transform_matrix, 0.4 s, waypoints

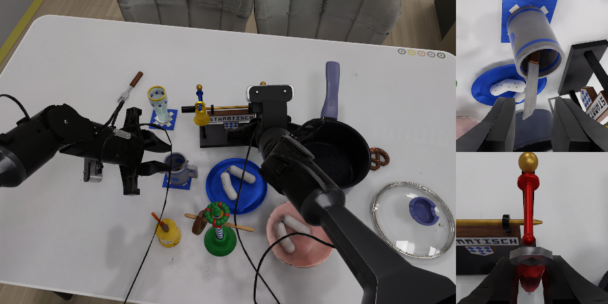R 509 -52 138, 75 15 -65, 19 -98 -1, 15. L 406 133 128, 32 -49 -81, 95 18 27, 25. Camera 116 -37 698, 49 7 -87, 14 -99 0
right matrix: 0.634 0.194 0.748 0.509 0.121 -0.981 0.151 -0.052 0.763 -0.005 -0.646 0.138; gripper: 0.015
left matrix: -0.011 0.947 0.322 0.406 0.851 0.178 -0.495 0.133 -0.526 0.268 -0.807 0.128; gripper: 0.025

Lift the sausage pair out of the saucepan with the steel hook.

right matrix: 0.631 0.197 0.750 0.507 0.120 -0.980 0.157 -0.051 0.767 -0.009 -0.642 0.141; gripper: 0.000
left matrix: -0.011 0.947 0.322 0.406 0.850 0.178 -0.495 0.132 -0.526 0.268 -0.807 0.128
